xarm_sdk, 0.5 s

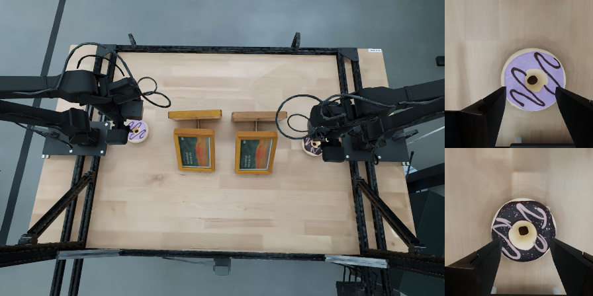R -7 -308 65, 0 15 -99, 100 0 -1, 45. L 36 308 68, -1 -15 -99, -100 1 0, 46. Camera -299 -6 884, 30 1 -95, 2 -100 -1
right.set_servo_cartesian([-6.6, -308.4, 65.2, -179.7, -8.4, 89.9])
right.set_gripper_position(477)
left.set_servo_cartesian([35.8, 308.3, 67.5, 179.7, -8.9, -90.4])
left.set_gripper_position(494)

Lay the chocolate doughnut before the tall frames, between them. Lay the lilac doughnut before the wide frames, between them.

right.set_servo_cartesian([-19.8, -308.6, 57.5, -179.5, -8.5, 89.8])
right.set_gripper_position(487)
left.set_servo_cartesian([46.5, 309.6, 57.8, 179.8, -8.9, -90.3])
left.set_gripper_position(501)
